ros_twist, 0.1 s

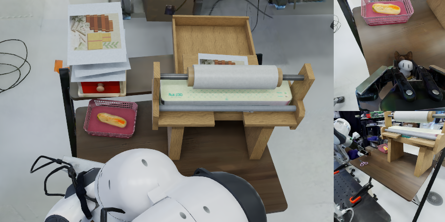R 568 300 44, 64 -16 -75, -22 -97 2, 33. Camera 136 190 1093, 54 -7 -84, -4 -100 6

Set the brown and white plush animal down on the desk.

twist: {linear: {x: -0.002, y: 0.001, z: -0.020}, angular: {x: 0.00, y: -0.03, z: 0.02}}
gripper: {position: 0.000}
